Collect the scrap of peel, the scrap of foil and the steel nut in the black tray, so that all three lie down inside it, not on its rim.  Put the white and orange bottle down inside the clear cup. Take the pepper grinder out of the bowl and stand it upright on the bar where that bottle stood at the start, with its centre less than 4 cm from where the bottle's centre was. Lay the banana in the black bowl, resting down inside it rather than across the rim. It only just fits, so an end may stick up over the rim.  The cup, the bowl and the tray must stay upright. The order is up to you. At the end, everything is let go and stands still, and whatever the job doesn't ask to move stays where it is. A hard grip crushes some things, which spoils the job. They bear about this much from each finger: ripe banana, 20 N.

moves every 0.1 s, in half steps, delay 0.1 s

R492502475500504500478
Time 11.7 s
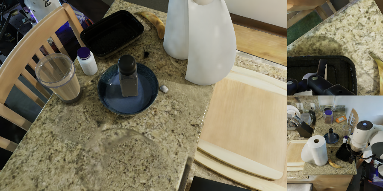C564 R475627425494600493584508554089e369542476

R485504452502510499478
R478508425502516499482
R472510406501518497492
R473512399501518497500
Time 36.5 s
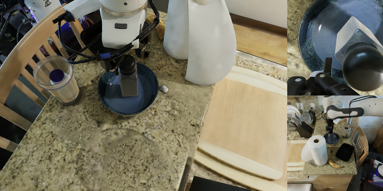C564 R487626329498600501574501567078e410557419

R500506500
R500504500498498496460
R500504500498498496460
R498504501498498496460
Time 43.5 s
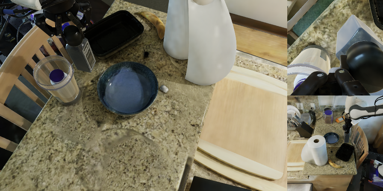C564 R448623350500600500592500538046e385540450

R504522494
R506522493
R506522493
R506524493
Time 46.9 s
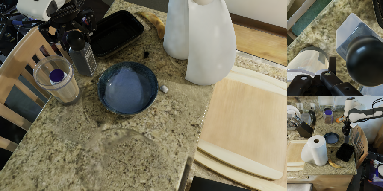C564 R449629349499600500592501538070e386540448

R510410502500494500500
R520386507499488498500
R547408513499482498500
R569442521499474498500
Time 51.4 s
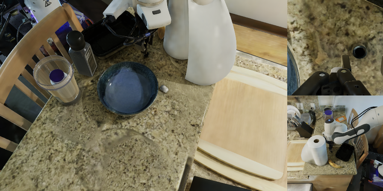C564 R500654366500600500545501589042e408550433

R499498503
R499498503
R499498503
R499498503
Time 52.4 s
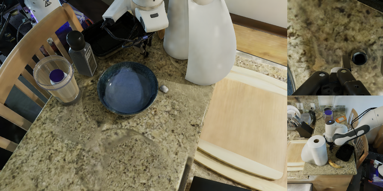C564 R500658367500600500546500589042e408550432

R505528496
R507526495
R507526495
R506526493
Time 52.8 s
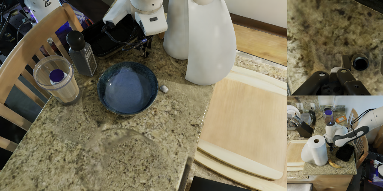C564 R499661368501600500546499589042e409550432

R506522493
R504516494
R504512494
R506508493
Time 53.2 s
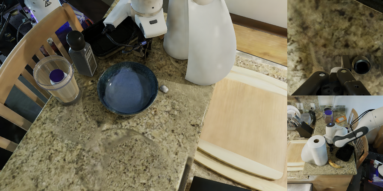C564 R499663367501600501546499589042e410551431

R507508495498500501460
R507508495499500503460
R505508496499500503461
R505506496499500503471
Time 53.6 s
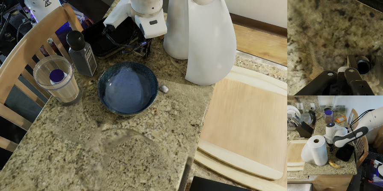C564 R500663367501600501546499589024e410551431

R504504494498500501480
R505504496498500501481
R505504496498500501481
R504504498
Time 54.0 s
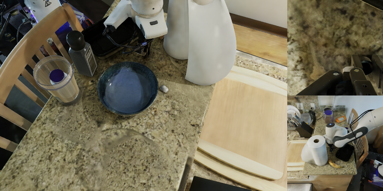C564 R500664367500600500545500589019e410551431

R502504499
hold
hold
hold
hold
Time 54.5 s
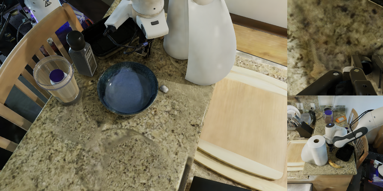C564 R500664367500600500545500589019e410551431

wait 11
R497474503
R494444507
R478412526
R460384545
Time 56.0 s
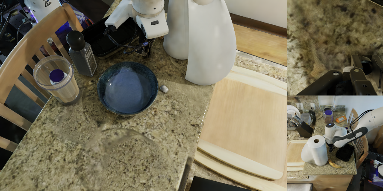C564 R500663367500600499546500589019e410551431

R440382564
R424394579
R412426591
R405452595
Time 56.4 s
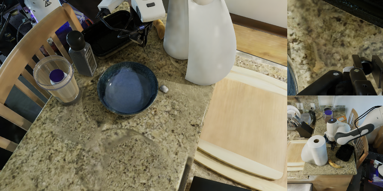C564 R496651371500600498546502589019e404546438

R405480594
R410494591
R422512582
R437518572
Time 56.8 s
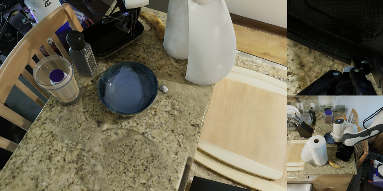C564 R485651381498600500547502588019e396542447

R448518558500498496490
R464518543500498496490
R474514532500498494490
R485510526500498494490
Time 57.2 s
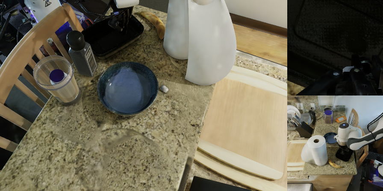C564 R478657388497600500547502588019e392541451

R488506522501498493490
R491498519501498493490
R492496518502498495490
R495498515
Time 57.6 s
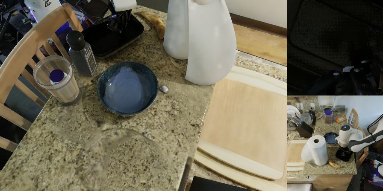C564 R477660389498600499547502588019e392541451

R497500514
R499502513
R499498513
R500494511
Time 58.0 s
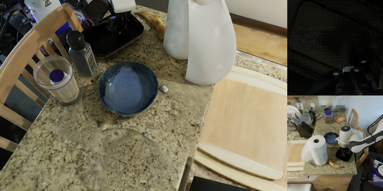C564 R477662389498600500547502588019e392541451

R500490511500498496514
R500488511500498496513
R500488511500498496513
R498488512500498496505
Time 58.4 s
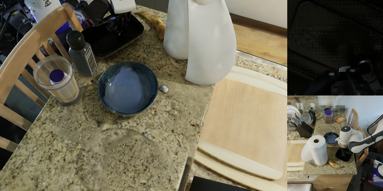C564 R477663389498600499546502589029e393541451

R498488510
R494488507
R493488503
R494490500
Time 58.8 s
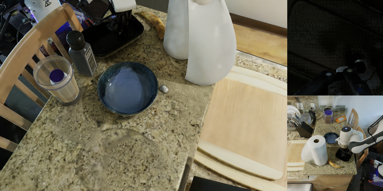C564 R477662391499600500546501589031e392541452

R493494499
R497500497
R499502498
hold
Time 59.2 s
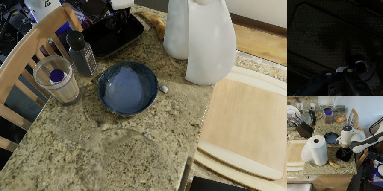C564 R476661391500600499546501589031e391541453

hold
hold
hold
hold
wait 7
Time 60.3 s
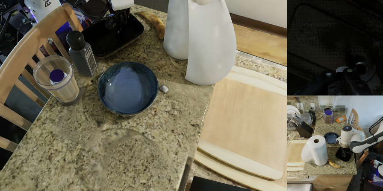C564 R476661391500600500546501589031e391541453

hold
hold
hold
hold
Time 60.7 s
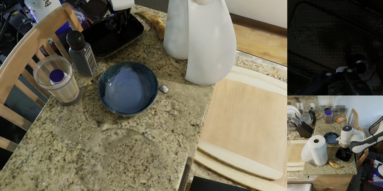C564 R477661391500600500546500589031e391541453

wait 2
R499470498
R502440495
R518416475500496500500
R529398455501492502500
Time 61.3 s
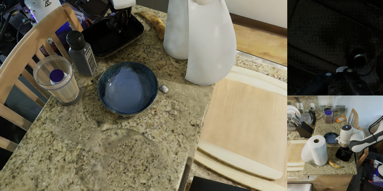C564 R478658390500600499546500589031e391541453

R536408442501486502500
R540426429501484502500
R528458443502486504500
R532476437502486506514
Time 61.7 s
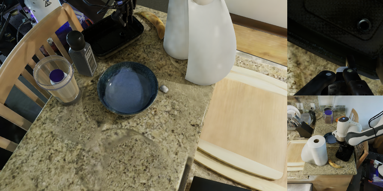C564 R484644383502600499541500591031e392541451

R536482429502484506514
R542480420500482506512
R546480412500480506500
R549482408499480507500
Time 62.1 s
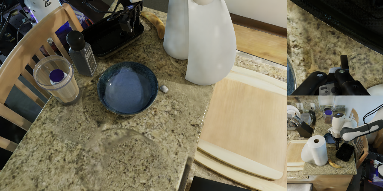C564 R490641374503600500535499594046e397543445

R551486409499480507500
R554488411499482507500
R554490411499484507500
R557490412498488505500
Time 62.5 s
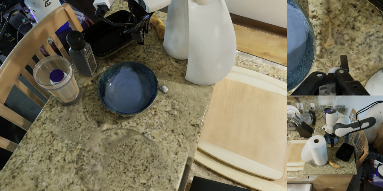C564 R498639363502600500527499596046e404547435

R558492411498492505500
R559494413498494505500
R561494416499496507500
R545496436499496507500
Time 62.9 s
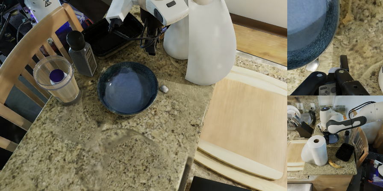C564 R507638352503600500524499597046e412554426

R544498443499498507500
R543498452496498506500
R543496456496498506500
R537494463496496506500
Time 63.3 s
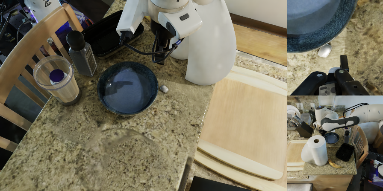C564 R513638344503600502524498597046e418562419

R530496468496498506500
R525496472494498507500
R522498476494498507500
R519498479494498507500
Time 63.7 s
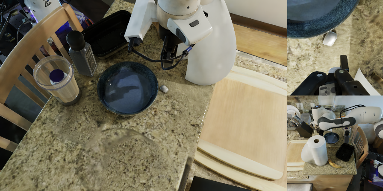C564 R517638341503600502524497597046e422568415

R518498482494498507500
R517496482494498507500
R517496482492498508500
R511496485492498508500
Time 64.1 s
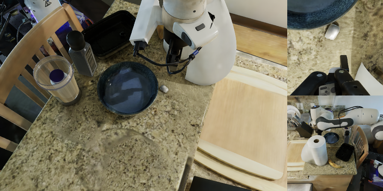C564 R520639339503600503523497597046e425572413

R506496489492498508500
R501496491494498507500
R497494493494498507500
R495494493494498507500
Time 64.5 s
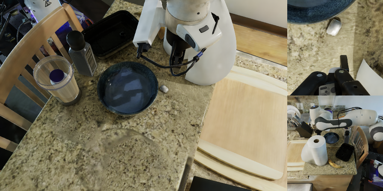C564 R522639338503600503523497597046e427574412

R496494495494498507500
R498494496494498507500
R499496498495498504500
hold
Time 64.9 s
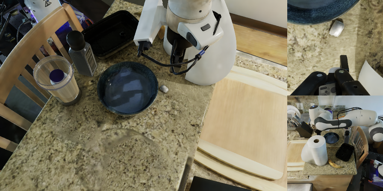C564 R521638337501600501523499597046e428575412

hold
hold
hold
hold
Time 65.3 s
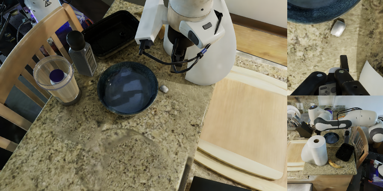C564 R521638337500600499522501597046e428575413

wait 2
R497524493504496498493
R491548484505490496493
R487570475508486492495
R488584470509482490500
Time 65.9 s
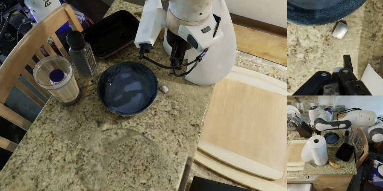C564 R520641336499600500519500598039e428576412

R488586477512482488500
R493578488512484488500
R498562496512486488500
R502548506508490488500
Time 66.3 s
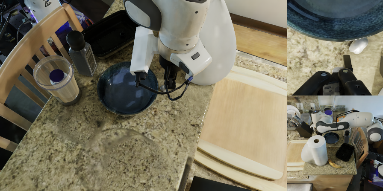C564 R517653330500600504511496599039e427579408

R505538511508492488500
R504530516507494491500
R502526516507496491500
R504520516505498491500
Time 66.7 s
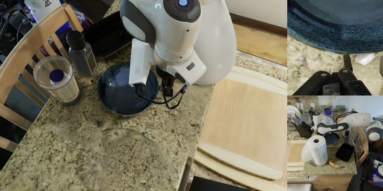C564 R516660329502600506506494600039e426580406

R504520516505500491500
R504518516505500491500
R502518516505500491500
R502516516505500491500
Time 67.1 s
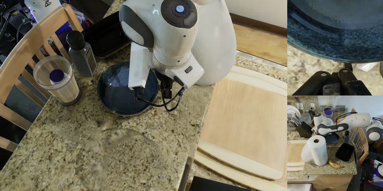C564 R515663329502600506505494600039e426580406

R502512516505502491500
R504506516503502492500
R504502516504502494500
R505502517504502494500
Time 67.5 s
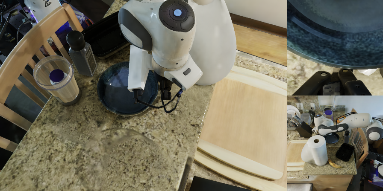C564 R515664329503600506505493600039e426580406

R505502517504502494460
R505502517504502494460
R501502517504500494463
R498504516503500497474
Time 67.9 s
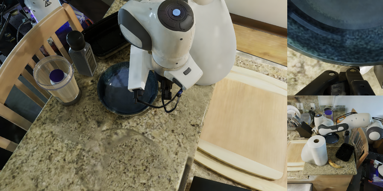C564 R516664329505600507505493600022e425580406

R495504513504500498481
R496504510503500501481
R496504506501500502481
R497504503
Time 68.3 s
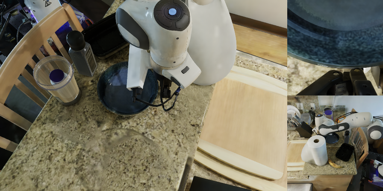C564 R516664331506599508505492600019e424578406

R498504501
R498504501
R499504498
R499504498
R499504498
hold
R499504498
R499504498
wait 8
R508474503
R519444509
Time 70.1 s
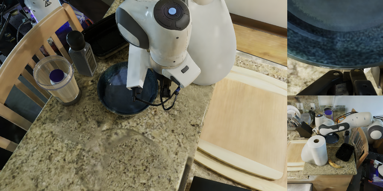C564 R515664331506599508505492600019e424577406

R519408529
R519376542
R497378555
R471388566
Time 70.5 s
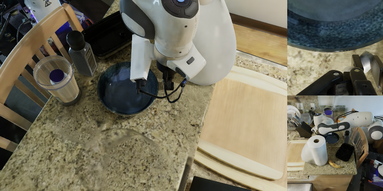C564 R517657336504600509503491600019e424576408

R466418555
R446438559499506498490
R436452561500508496490
R427460565496520495490
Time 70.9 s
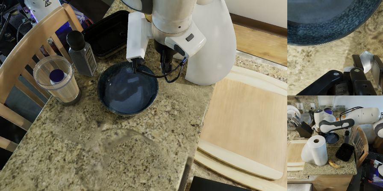C564 R513648343502600509503491600019e420566414

R420462568492532497490
R414462570488538498490
R411464573487542501490
R410466570487544501490
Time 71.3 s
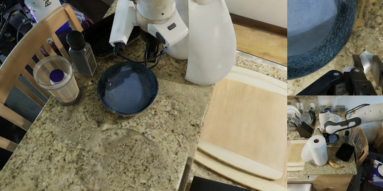C564 R503647351501600507515493599018e413557422

R408468566486544502490
R409472562487536499490
R410476559488528498490
R410480559490518496490
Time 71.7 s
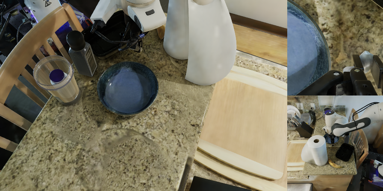C564 R492646360497600504533497594018e405548432

R412482560491512493490
R417488560492508492490
R417492560492508492490
R422502556492506490490
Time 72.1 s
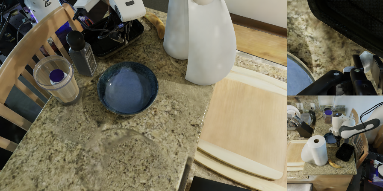C564 R479647369496600503537499593018e397543442

R424512553492504490490
R433522543494502490490
R443526534494500490490
R457524522494500490490
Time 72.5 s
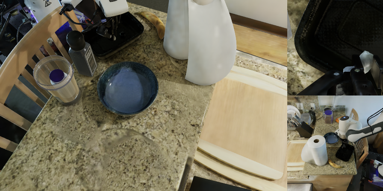C564 R469652377496600503539499592018e391541450

R470520512494500492490
R483516505494500492490
R491510499494498492490
R496504495494498490490
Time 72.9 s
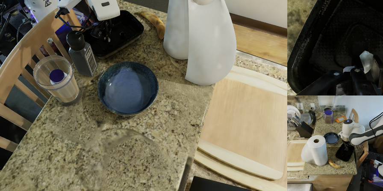C564 R464658380496600502540499592018e389540453

R499498492494498490490
R501496491494500492490
R502496490494500492490
R504498490494500492490
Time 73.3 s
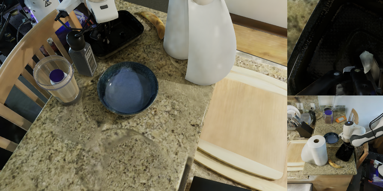C564 R462661380496600502539500592018e389540453

R506500489494500492490
R508496488494500492490
R510492487494500492490
R510490487495500493522
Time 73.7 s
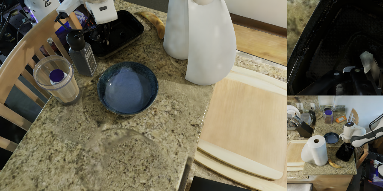C564 R462663381497600502540500592018e389540452

R510488487497500493523
R510488487497500493523
R510488487497500493514
R509488490497498493500
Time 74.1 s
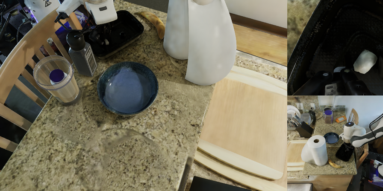C564 R462663380498600501540500592039e389540452

R506490493
R504490498
R503492501
R502494504
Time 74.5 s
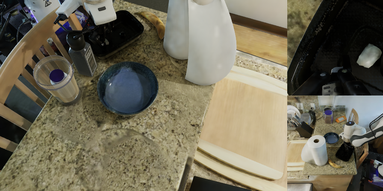C564 R463662379500600500539500592041e389540452

R500496504
R500498504
R497500503
R496502502
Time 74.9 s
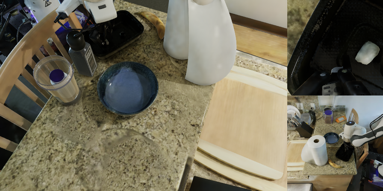C564 R464661379501600500539500592041e388540453

R496502502
R496502502
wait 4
R502470499
R504444498
R524414486
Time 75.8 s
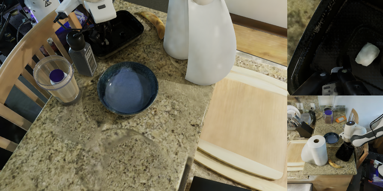C564 R463661379500600500539500592041e388540454

R546392475
R566404462
R579424456
R563460463
